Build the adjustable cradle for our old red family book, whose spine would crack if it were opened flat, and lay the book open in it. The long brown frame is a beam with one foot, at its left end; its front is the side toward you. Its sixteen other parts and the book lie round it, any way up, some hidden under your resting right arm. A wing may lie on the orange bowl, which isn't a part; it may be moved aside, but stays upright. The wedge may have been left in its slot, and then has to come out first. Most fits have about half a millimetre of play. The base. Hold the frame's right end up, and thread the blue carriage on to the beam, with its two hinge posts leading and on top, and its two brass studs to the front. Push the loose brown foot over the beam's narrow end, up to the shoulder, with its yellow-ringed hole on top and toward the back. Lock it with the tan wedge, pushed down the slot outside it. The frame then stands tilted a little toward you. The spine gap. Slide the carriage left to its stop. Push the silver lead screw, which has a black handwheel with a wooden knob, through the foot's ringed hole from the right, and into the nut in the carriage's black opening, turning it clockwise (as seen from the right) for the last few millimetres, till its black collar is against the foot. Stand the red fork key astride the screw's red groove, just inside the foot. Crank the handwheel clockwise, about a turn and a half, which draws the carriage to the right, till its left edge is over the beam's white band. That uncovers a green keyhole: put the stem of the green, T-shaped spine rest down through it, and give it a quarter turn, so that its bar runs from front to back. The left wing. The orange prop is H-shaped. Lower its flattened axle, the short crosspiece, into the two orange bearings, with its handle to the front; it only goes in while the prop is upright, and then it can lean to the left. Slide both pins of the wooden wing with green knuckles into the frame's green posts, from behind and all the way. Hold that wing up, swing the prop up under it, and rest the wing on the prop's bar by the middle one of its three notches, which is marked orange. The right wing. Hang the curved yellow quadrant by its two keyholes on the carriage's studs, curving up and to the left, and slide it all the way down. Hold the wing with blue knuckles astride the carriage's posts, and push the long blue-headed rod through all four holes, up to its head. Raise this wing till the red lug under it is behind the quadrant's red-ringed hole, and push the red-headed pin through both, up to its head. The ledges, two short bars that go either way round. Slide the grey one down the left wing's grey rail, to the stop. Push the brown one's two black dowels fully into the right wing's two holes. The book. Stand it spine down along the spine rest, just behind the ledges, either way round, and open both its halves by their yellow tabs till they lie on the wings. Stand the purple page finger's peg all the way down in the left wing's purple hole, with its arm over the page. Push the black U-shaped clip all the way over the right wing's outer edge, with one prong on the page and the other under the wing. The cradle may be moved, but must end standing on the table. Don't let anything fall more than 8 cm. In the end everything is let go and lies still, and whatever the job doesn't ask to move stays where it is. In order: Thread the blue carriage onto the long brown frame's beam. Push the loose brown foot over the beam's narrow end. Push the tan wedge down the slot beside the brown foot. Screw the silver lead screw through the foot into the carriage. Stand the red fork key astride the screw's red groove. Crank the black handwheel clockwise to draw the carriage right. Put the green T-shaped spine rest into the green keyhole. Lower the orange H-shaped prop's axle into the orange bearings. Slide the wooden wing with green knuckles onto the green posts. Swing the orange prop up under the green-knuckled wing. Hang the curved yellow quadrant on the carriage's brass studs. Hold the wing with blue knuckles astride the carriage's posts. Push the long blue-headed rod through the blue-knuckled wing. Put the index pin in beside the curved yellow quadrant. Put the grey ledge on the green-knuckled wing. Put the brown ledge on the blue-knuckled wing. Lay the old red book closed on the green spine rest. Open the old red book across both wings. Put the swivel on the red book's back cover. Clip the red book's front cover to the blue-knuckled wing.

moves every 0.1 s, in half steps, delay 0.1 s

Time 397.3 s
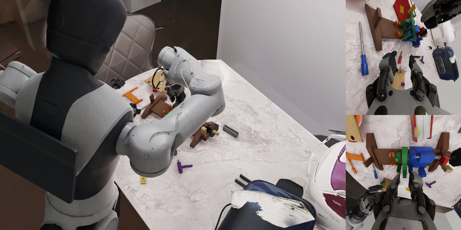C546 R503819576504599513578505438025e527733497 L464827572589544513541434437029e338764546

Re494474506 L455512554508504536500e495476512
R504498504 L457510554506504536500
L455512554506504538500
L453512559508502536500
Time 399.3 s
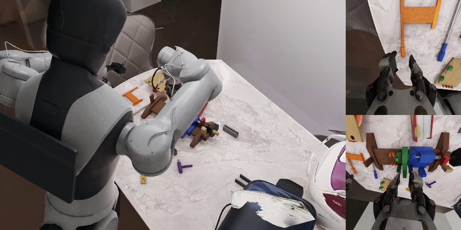C546 R503819576504599513579505438025e521721501 L429841608518597518568501427029e352755560

Re488482505 L498516502
Re486478505 L500516504500500502500
R506498502 L498512502
L498506500
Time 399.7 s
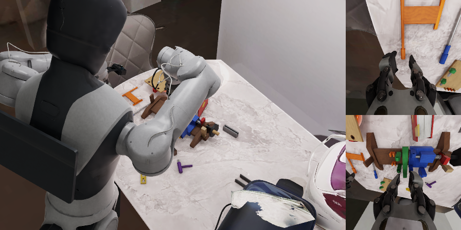C546 R503819576504599513579505438025e520719501 L430844608517597518568501427029e354756560

hold
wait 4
L500512502
L500520502
L500520500
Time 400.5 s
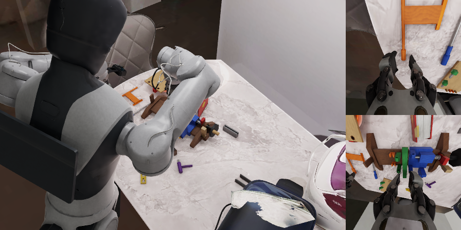C546 R503819576504599513579505438025e520718501 L429845609517597518568502427029e354757560

L500516502
L502514502
L502514502
L502512502
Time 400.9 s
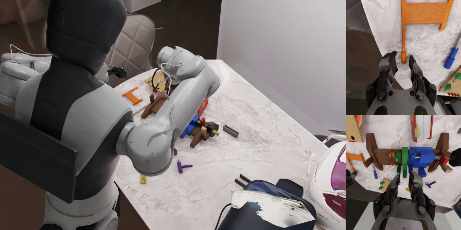C546 R503819576504599513579505438025e520718501 L430849609517597518568502427029e356758560

L502512502
L502512502
L502508500
hold
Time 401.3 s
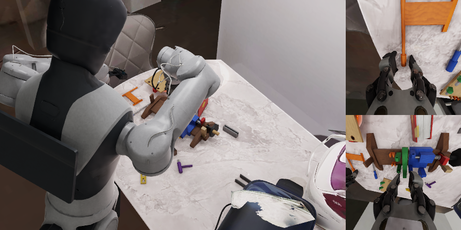C546 R503819576504599513579505438025e520718501 L430851610517597518568502427029e357759560

hold
hold
L500500500500502500471
L500500500500502500471
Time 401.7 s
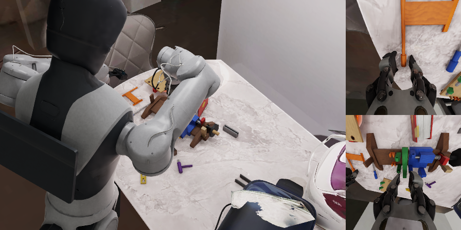C546 R503819576504599513579505438025e520718501 L430851609517597517568501426023e357759560

L498500500500500502484
L498500500500500502487
L498500500500500500487
L498500500500500500487
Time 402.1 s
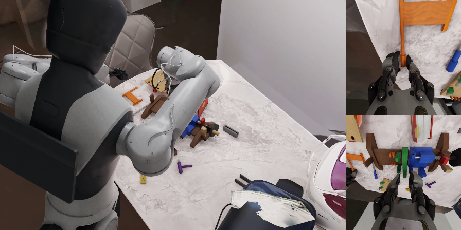C546 R503819576505599513579505438025e521718500 L430851609517597517567502426014e357759560

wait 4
R493476482509504514500 L498476500
R484450465517508525500 L500452498498500500490
R488436455518510531500 L513422479489500487490
R486434453518510531500 L520406459481500477490
R488436453520510531500e569472410 L523412449479500473490
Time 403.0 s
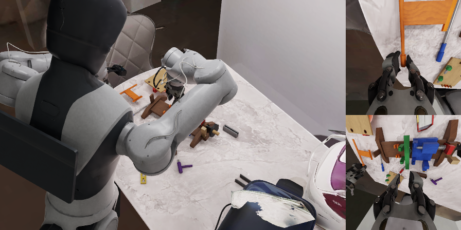C546 R500810570489597524573524436025e533714489 L431841605522597511567493426014e352756560

R486436453520508531500e561478409 L533426440476502471490
R492454462515508523500 L537446442477502475490
R489468475513506519500 L535458448479500479490
R487480483509504516500 L530468456483500483490e491512488
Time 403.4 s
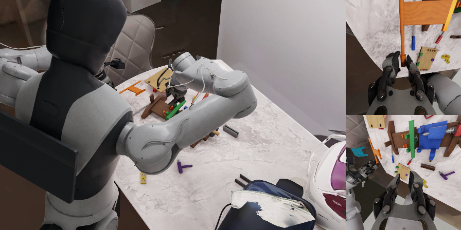C546 R496800562473589537563545437025e544711474 L437828593539592494563469429014e346753558

R492500494504502508500 L534470458485502481490e493516486
R492518506 L541470448481502479490
R490524507 L538474454483500483490
R494514504 L538476456485500481490
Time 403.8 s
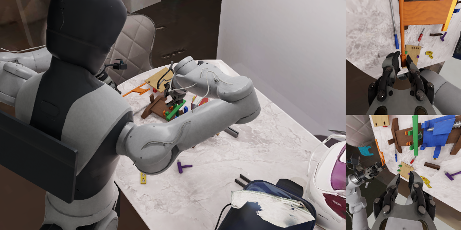C546 R495800561469586540560550438025e547713471 L444822583550585482558452434014e344755556

R498504502 L543474450483502479490
L538478452483502483490
L542478454483500481490
L547480449481500479490
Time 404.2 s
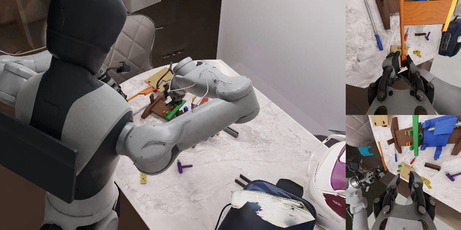C546 R494801562469586540560550438025e546713472 L452818573561574473550437441014e344758555

L543484450483502481490
L544488452485502483490e515536483
L550492451483500481490e519542481
L550496451483500481490
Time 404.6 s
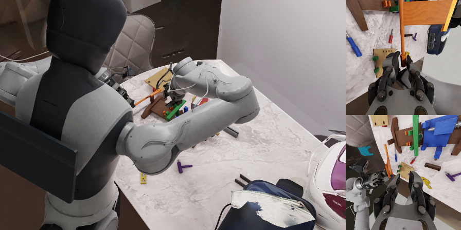C546 R494801562469586540560550438025e546713472 L461815563570562464540424449014e346763552

L529500472489500491490
L525502479492500492490
L527504479492500492490
L527506477492500492490
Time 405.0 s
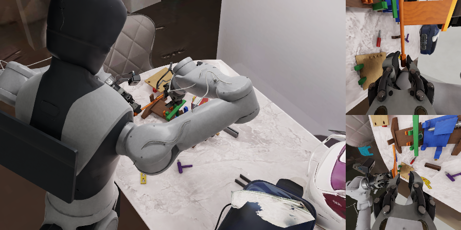C546 R494801562469586540560550438025e546713472 L468816557574553459534417455014e349768550

L521504483494500492490
L519502483496502494490
L517500483496502496490
L515498485496500494490
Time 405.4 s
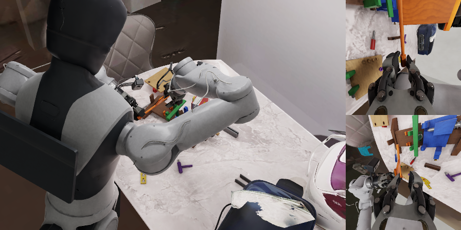C546 R494801562469586540560550438024e546713472 L471817554576549457531415458014e352771549

L515496487498500494490
L513498487498502496490
L513498487496502496490
L511498489
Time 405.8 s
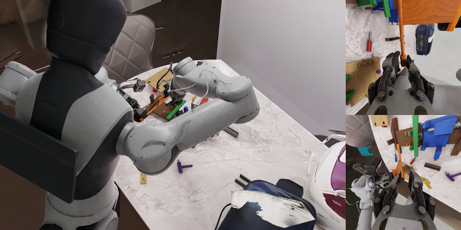C546 R494801562469586540560550438024e546713472 L473818552577546456529413460014e353772549

L508496492
L504496494
L504496494
L504496494
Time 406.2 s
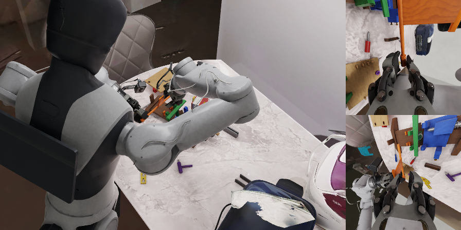C546 R494801562469586540560550438024e546713472 L474818552577545456529413461014e354773548

L504496494
L504496494
L504494496
L504496496
L502496498
hold
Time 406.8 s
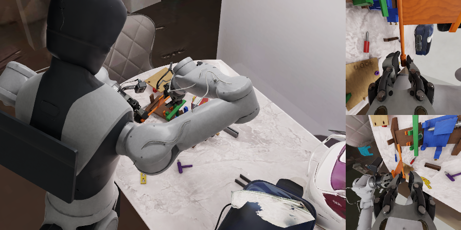C546 R494801562469586540560550438024e546713473 L474818551577545456529412461014e354773548

hold
R493502510496494492500
R483504519489488483500
R479504527489486479500
R481500529493486480500
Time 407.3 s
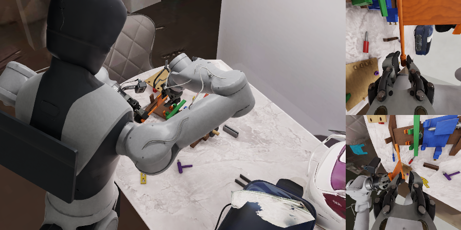C546 R492802563473590533566542438024e542712478 L474817551577545455528412461014e354773548

R489500521495490486500
R497506514498496492500
R502512508e483488515
R504514506e487490511
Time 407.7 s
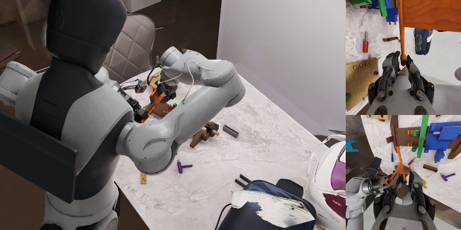C546 R489803567478593529573536442024e536710485 L474817551577545455528412461014e354773548

R508512506
R506510508
R504514508
R504512506
